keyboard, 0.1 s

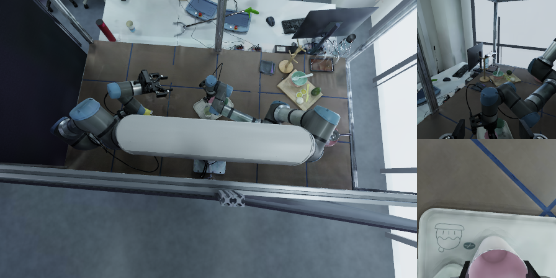R 30 1493 613, 2 100 -2, 76 0 64, 75. L -220 1026 516, 82 44 35, 40 0 -92, 77. Camera 1581, 1 98 18, 100 -1 0

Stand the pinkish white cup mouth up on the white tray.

R> f2 x40 L> x1
